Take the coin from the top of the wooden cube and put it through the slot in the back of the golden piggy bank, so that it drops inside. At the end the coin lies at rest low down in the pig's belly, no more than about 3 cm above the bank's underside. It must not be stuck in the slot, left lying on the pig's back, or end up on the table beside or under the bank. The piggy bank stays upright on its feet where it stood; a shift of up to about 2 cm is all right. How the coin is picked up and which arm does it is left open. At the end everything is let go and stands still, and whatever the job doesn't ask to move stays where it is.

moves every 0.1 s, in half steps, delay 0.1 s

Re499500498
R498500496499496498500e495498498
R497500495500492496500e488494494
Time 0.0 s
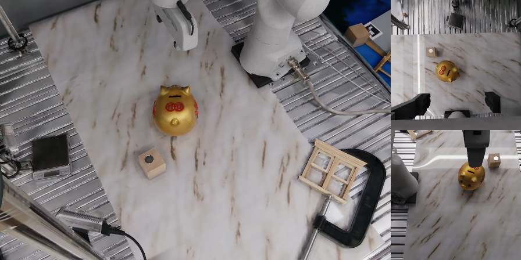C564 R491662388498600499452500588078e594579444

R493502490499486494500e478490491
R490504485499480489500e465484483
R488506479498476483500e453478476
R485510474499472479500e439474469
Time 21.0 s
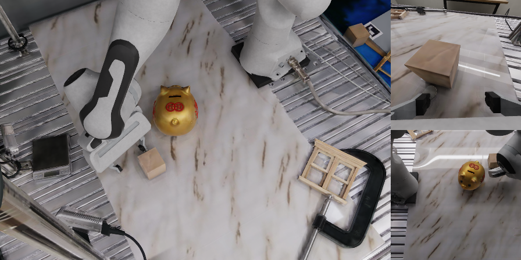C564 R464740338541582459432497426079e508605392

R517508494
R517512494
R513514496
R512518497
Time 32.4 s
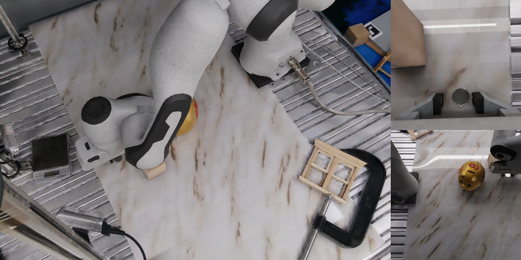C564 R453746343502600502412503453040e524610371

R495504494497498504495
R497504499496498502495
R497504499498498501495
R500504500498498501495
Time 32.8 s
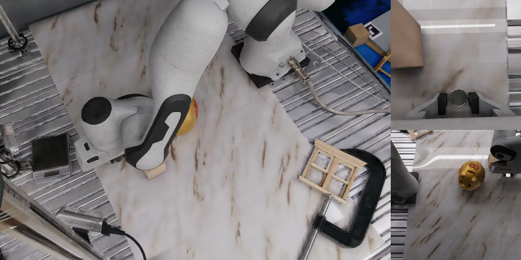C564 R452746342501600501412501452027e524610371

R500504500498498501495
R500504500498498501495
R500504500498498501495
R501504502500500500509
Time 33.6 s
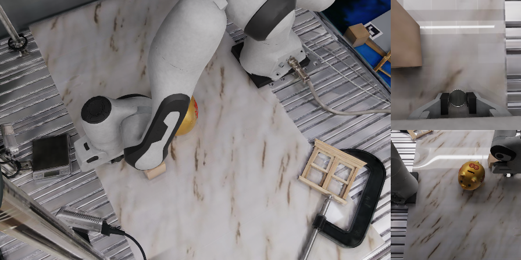C564 R452746342501600500412500452024e524610372

R504504503
R504504503
R504504503
R504504503
R504504503
R501498502
R501492502
R501484502
R501476502
R501456502
R501434502
R503412501
R509396500
R520388499
R529386501
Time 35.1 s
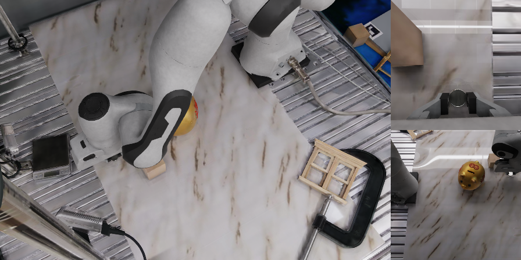C564 R450740341499600500413498451024e526607372

R546394503
R558404501
R573422500
R581434499
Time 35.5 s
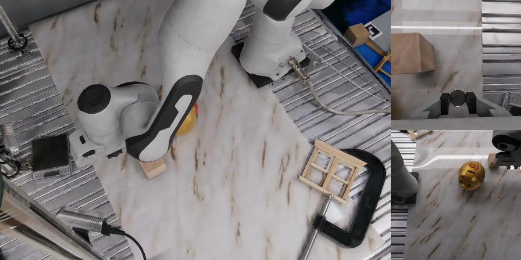C564 R454730339498600499413498451024e531600375

R588448498
R588458498
R584466500
R580472500
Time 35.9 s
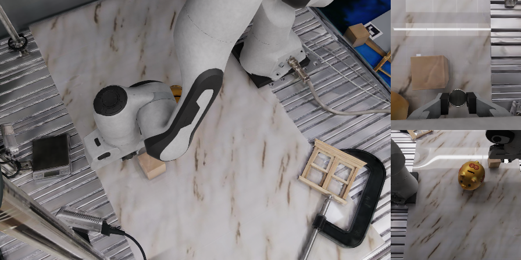C564 R465727336500600500413500451024e537596377

R558472505
R547480506
R538486506
R536490505
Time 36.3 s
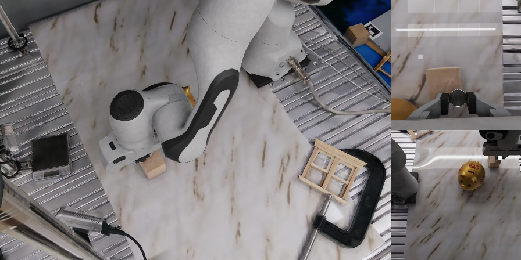C564 R473728335501600501413501451024e541594377

R532488502
R524492500
R518494500
R512492501
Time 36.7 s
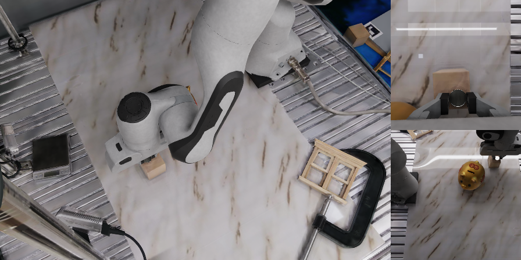C564 R476730336501600501413501451024e541594376

R507494501
R505496502
R503496501
R503496501
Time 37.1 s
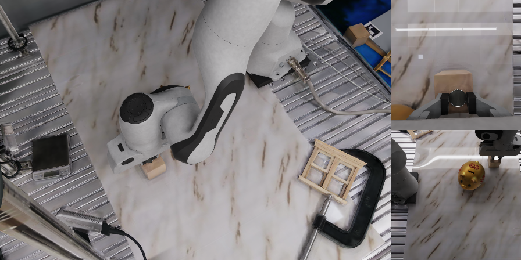C564 R477731336501600501413501451024e541594376

R503496501
R503498501
R504500503
R504502503
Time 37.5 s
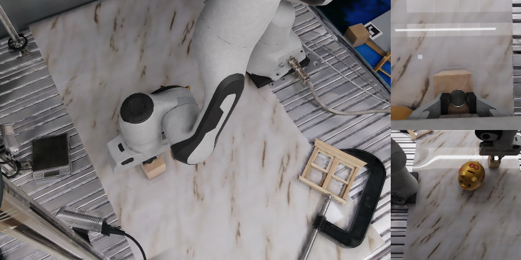C564 R476731335500600501412501452024e541595376

R504502503
R504502503
R504502503
R504502503
R504502503
R504502503
R504502503
R504502503
R504502503
R504502503
R504502503
R504502503
R504502503
R504500503500498500490
R503496501
R503496501500498500514
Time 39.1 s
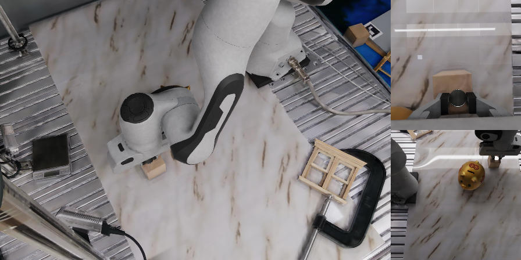C564 R476731335500600500412500452023e541595376

R503496501500498500515
R503496501500500500512
R504496503
R504496503
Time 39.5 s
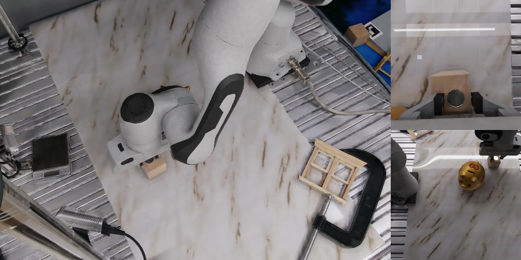C564 R476731335500600500412500452037e541595376

R504496503
R504496503
R504496503
R504484503
R504470503
R502460504490492494500
R497450504481484487500
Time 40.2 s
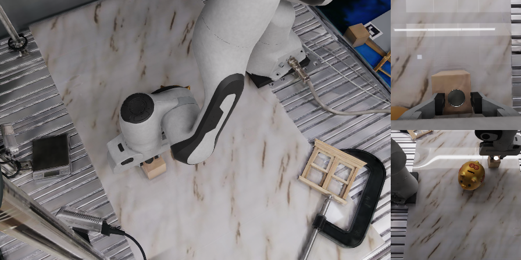C564 R476731335500600500413500451036e541594377

R495446503470476479500
R491446504463474473500
R489448505460472468500
R487452502460470468500
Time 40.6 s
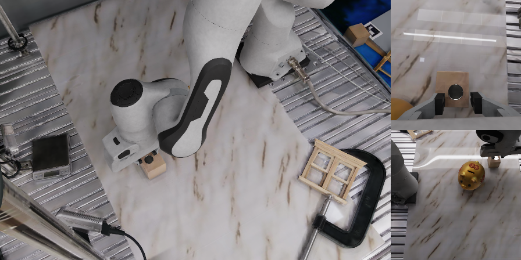C564 R475727336509599489419501442036e536592382

R486456494460470468500
R483460488460470468500
R481466484461470465500
R480470485463468465500
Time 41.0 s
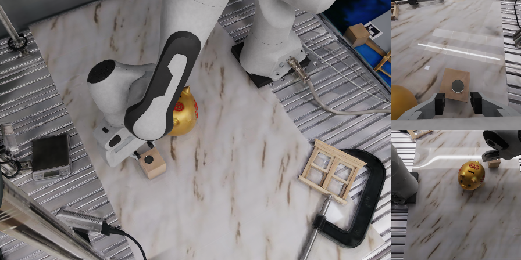C564 R474724338528593475429502430036e530590389

R475478485465470464500
R473488484465470464500
R473496484467470463500
R471500485468470462500
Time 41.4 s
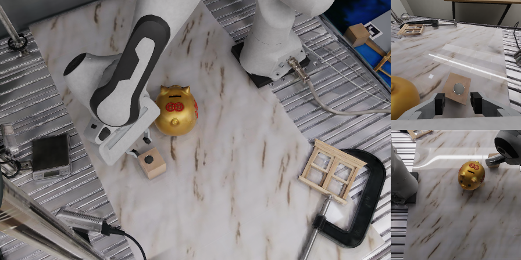C564 R473720339548581467441502420036e523593392

R471502485472470460500
R471504485474468459500
R472504487476466458500
R471506490478466459500
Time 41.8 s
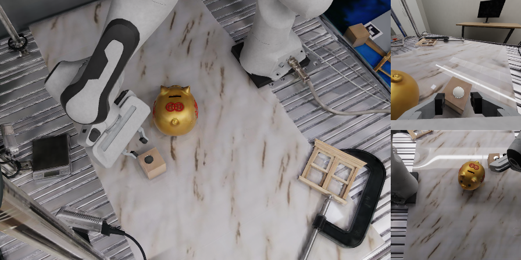C564 R472721339568565465453502412036e513601392

R472508493480466459500
R475508494482464458500
R475506494487474468500
R475504494491482482500
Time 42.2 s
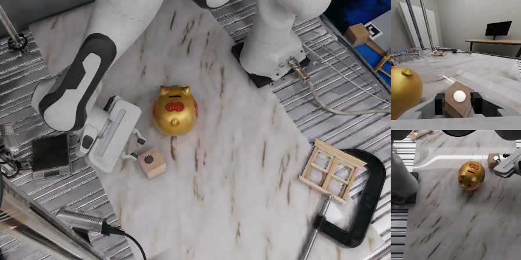C564 R471722339584546471466502406036e503612391

R478498495494488492500
R482488495496490495500
R483482497496492497500
R484482499497494499500
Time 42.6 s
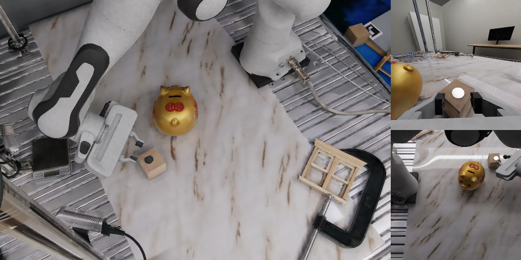C564 R470724338587541473470501405036e500619391

R487486500
R492494502
hold
hold
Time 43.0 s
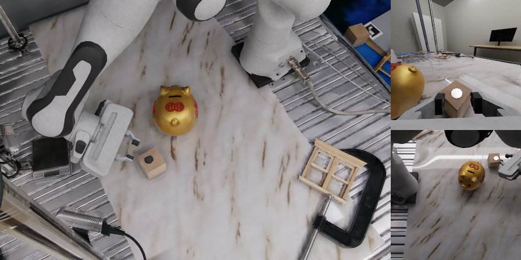C564 R468722338588541475472500404036e499619391

hold
hold
hold
hold
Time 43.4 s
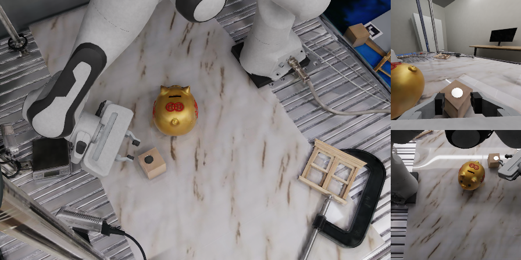C564 R468723338588540475472500404036e499620391

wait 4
R520510495497500488500e493516499
R555530485491500467500e479552497
R570542480487502455500e471570499
R553542481489504463500e474564497
R525532488491504477500
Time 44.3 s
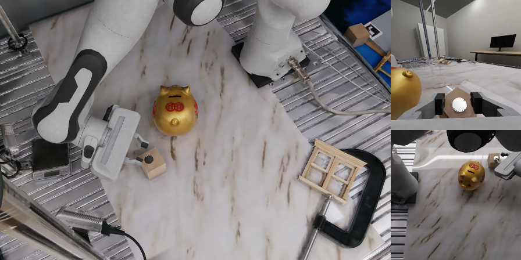C564 R476725337593528475474501404036e497624391

R502514490495504489500
R493498490496504495500
R490492489
R496494491
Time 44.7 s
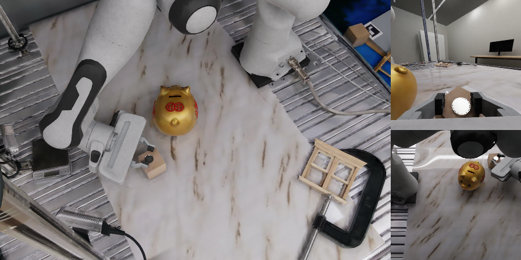C564 R478728336594521474473501404036e496629390

R499498494
hold
hold
R503504501
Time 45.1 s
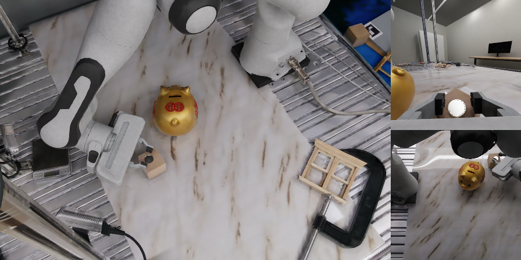C564 R477727335594521473472500404036e495629390

hold
hold
hold
hold
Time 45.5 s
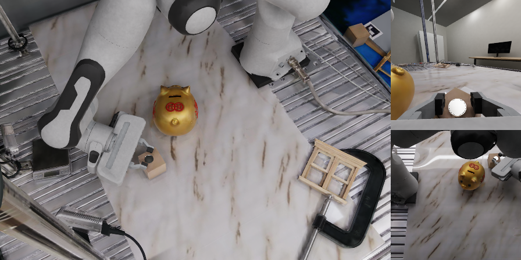C564 R478728335594520473472500404036e495629390

hold
R498502501
R498504501
R498508501
R498510501
R500512500
R498514501
R497512499
R497510499
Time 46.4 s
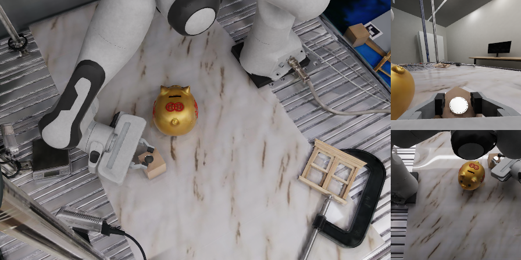C564 R478729336594520473472501404036e495630390

R497510499
R497508499
R497508499
R497510499
R497508499
R497508499
R497510499
R497508499
R500508500
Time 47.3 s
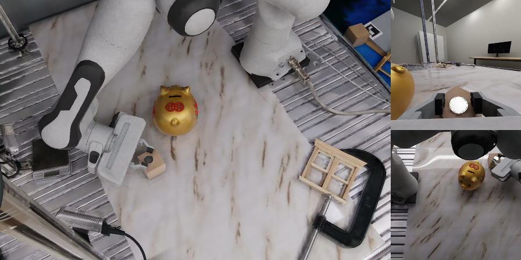C564 R478729335594520473472501404036e495630390

R500508500
R500508500
R500508500501500502495
R500508500501500502495
R500508500501500502495
R501508502501500502495
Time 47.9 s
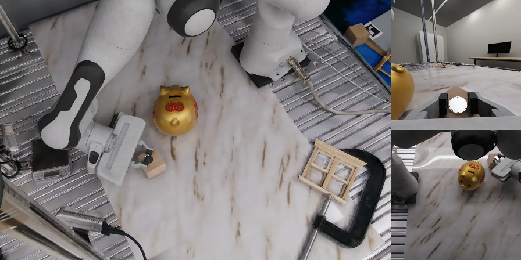C564 R477729335594519472472500404027e495630390

R501508502501500502495
R501508502501500502495
R501508502501500502495
R501508502501500502495
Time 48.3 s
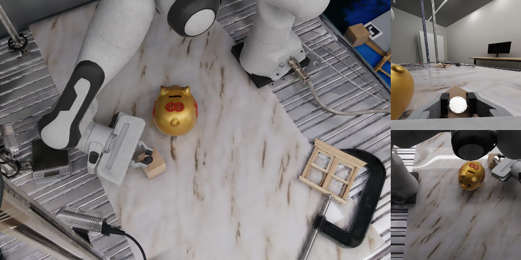C564 R477729335594519472472500404024e495630390

R501508502501500502495
R501508502501500502509
R501508502
R501508502
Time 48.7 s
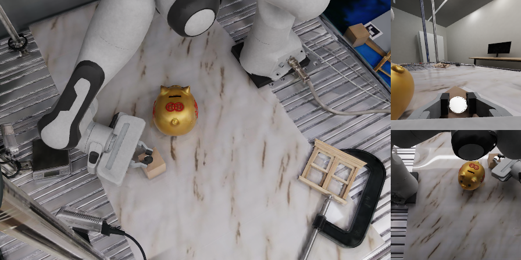C564 R477729335594519472472500404024e495630390

R501508502
R501508502
R501508502
R501508502
R501508502
R501508502
R501508502
R501508502
R501508502
R501508502
R501502502
R501494502
R501484502
R501474502
R502460504503506510500
R502446504505512515500
R503434507509518523500
R511424513510522526500
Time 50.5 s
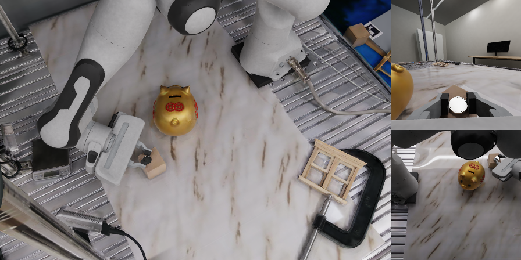C564 R476728335593523470470500405024e496628391

R519420517513526527500
R527420520515526526500
R534422524517528525500
R538426528517528525500
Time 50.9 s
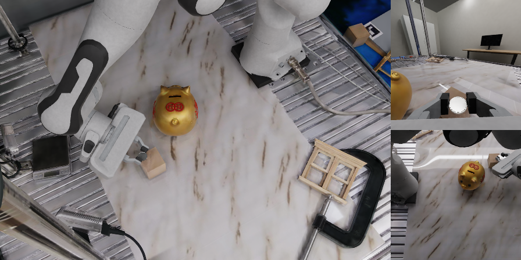C564 R474723335585536462460499408024e501616392

R540430532517528525500
R541432534518530524500
R542432537518530524500
R543434539518530524500
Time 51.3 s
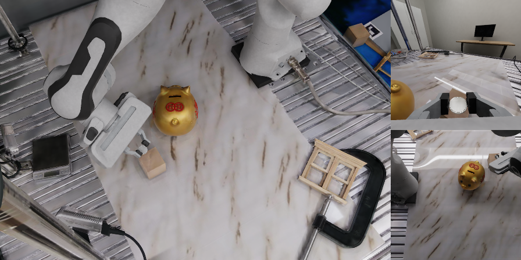C564 R475718338574550456449499414024e509603395

R546436540519530522500
R547438542519530522500
R548442544519530522500
R548444546518530520500
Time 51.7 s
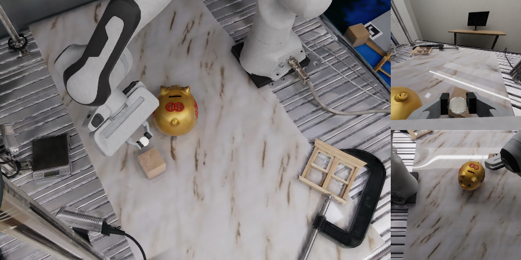C564 R476713341561563452439500421024e518592398

R551446546520530519500
R552448548520530519500
R553452550520530519500
R553454550519528517500
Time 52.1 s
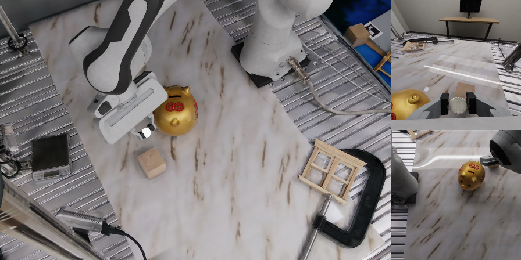C564 R478710346548574452429500429024e528584403

R552458553521528516500
R553460555521528516500
R552464557523528516500
R555468558525526515500
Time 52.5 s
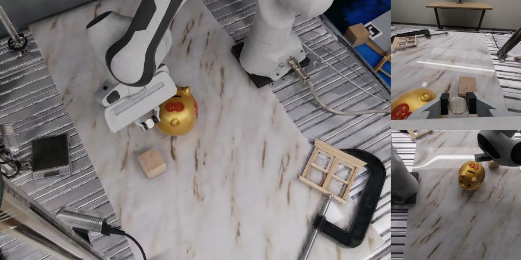C564 R479707351534583455421500439024e536579408

R555470558524526513500
R554472556524526513500
R554476556524526513500
R553480555524526513500
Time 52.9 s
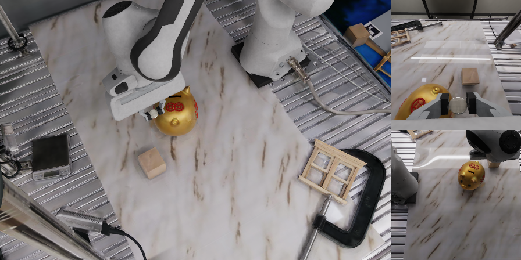C564 R482705356522590463414500450024e543576413

R553482555524526513500
R554486552526528512500
R551488551526528512500
R551490551525528510500
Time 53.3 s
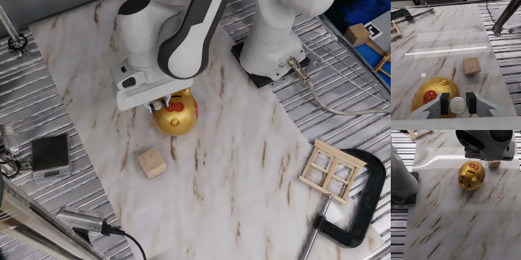C564 R484704362512596473408501460024e548574417

R547494553525528510500
R545496556525528510500
R542500555525528510500
R541502553526528508500
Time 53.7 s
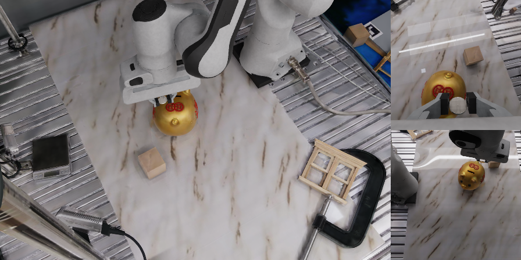C564 R487704366505599486404501472024e552573419

R540506552526528508500
R539508548526528508500
R538512546520522506500
R536512543515516504500
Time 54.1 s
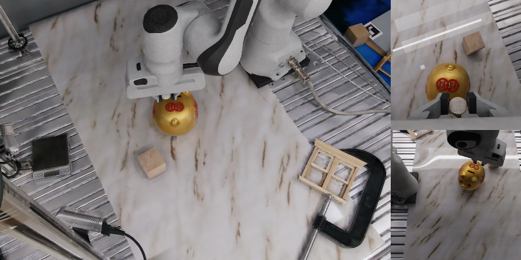C564 R489706370501600498401500484024e553573420

R532512540510512502500
R532514538509508500500
R530516534507508501500
R530518534507508501500
